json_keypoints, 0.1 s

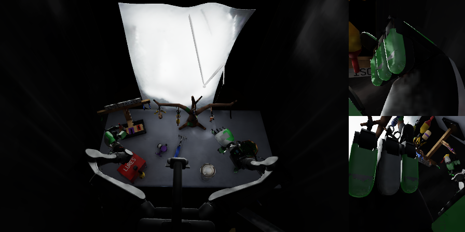R 416 -239 172, 17 62 -77, -81 -35 -46, 95, tips 33 134 68, 38 10 78, 23 75 5, 37 73 -8, 46 76 -27. L 484 375 172, 96 -29 -3, 29 96 -5, 23, tips 22 -95 80, 22 -46 83, 17 -74 18, 35 -74 8, 51 -73 -3. Camera -157 2 1291, 56 2 -83, 4 -100 0
{"right": {"points": [395.8, -312.9, 264.1, 462.7, -218.6, 198.2, 369.1, -259.3, 145.2], "thumb": [33.2, 133.8, 68.3], "index": [37.7, 9.5, 77.8], "middle": [23.4, 74.9, 4.8], "ring": [36.8, 73.3, -8.0], "little": [46.0, 76.0, -27.2]}, "left": {"points": [369.4, 409.9, 175.6, 490.3, 395.2, 170.6, 477.8, 354.3, 172.6], "thumb": [22.0, -95.4, 80.5], "index": [22.2, -46.0, 82.6], "middle": [17.4, -73.6, 17.7], "ring": [35.1, -73.9, 7.5], "little": [50.8, -73.2, -3.1]}}

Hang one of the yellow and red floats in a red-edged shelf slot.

{"right": {"points": [394.6, -311.0, 263.0, 461.5, -216.7, 197.1, 367.9, -257.4, 144.1]}, "left": {"points": [370.3, 409.6, 169.4, 487.9, 384.1, 165.6, 482.0, 365.0, 166.5], "thumb": [22.1, -95.4, 80.5], "index": [22.2, -45.9, 82.6]}}
